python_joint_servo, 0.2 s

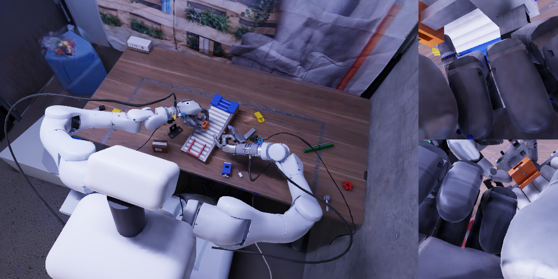R joints -21 -56 -61 -80 -160 -43 -47, 505 -58 133, 66 74 11, 69 -66 29, 64, tips -58 -127 242, -54 -203 242, -19 -135 144, 4 -133 146, 21 -137 140. L joints -1 62 93 -113 12 14 11, 536 47 96, 11 -27 -96, 97 -17 16, 34, tips -82 145 216, -82 190 217, -35 142 113, -14 142 110, 7 145 107. Camera -170 -242 1221, 48 18 -86, 34 -94 0
right.servo_j([-0.372, -0.986, -1.065, -1.392, -2.793, -0.756, -0.823])
right.gripper.move(0.064)
right.move_thumb(-0.058, -0.127, 0.242)
right.move_index(-0.054, -0.203, 0.242)
right.move_middle(-0.019, -0.135, 0.144)
right.move_ring(0.004, -0.133, 0.146)
right.move_little(0.021, -0.137, 0.140)
left.servo_j([-0.021, 1.085, 1.618, -1.975, 0.203, 0.250, 0.194])
left.gripper.move(0.034)
left.move_thumb(-0.082, 0.145, 0.216)
left.move_index(-0.082, 0.190, 0.217)
left.move_middle(-0.035, 0.142, 0.113)
left.move_ring(-0.014, 0.142, 0.110)
left.move_little(0.007, 0.145, 0.107)

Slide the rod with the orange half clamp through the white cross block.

right.gripper.move(0.066)
left.servo_j([-0.021, 1.099, 1.617, -1.964, 0.202, 0.223, 0.201])
left.gripper.move(0.000)
left.move_middle(-0.035, 0.142, 0.114)
